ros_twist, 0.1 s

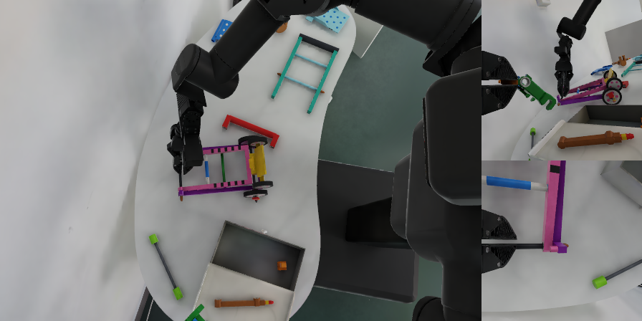R 542 6 62, 10 47 -88, 92 30 27, 7. L 318 428 253, 44 -86 -26, 15 36 -92, 8. Camera 329 160 963, 5 -23 -97, -98 -21 0

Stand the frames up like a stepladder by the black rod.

right_twist: {linear: {x: -0.049, y: -0.013, z: 0.182}, angular: {x: 0.04, y: -0.05, z: 0.02}}
right_gripper: {position: 0.000}
left_twist: {linear: {x: 0.000, y: 0.000, z: 0.000}, angular: {x: 0.00, y: 0.00, z: 0.00}}
left_gripper: {position: 0.000}
